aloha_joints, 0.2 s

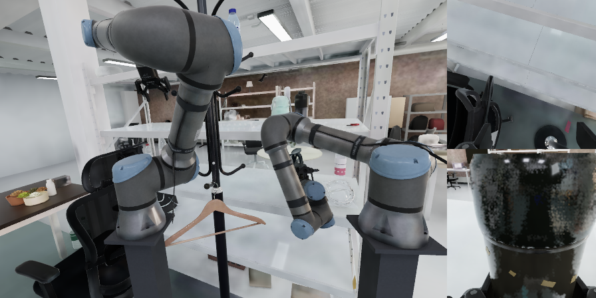R joints -42 -167 -128 90 46 18, 550 -242 124, 95 1 -30, 1 -100 0, 74. L joints -44 -53 -111 -85 70 41, 373 429 622, 48 0 -88, 1 -100 1, 87. Camera -565 -1 588, 97 14 -21, 13 -99 -7
[-0.775, -0.924, -1.938, -1.491, 1.224, 0.709, 1.00, -0.739, -2.915, -2.232, 1.564, 0.798, 0.315, 0.85]

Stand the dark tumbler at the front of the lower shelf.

[-0.775, -0.924, -1.938, -1.491, 1.224, 0.709, 1.00, -0.755, -2.950, -2.197, 1.563, 0.796, 0.317, 0.39]
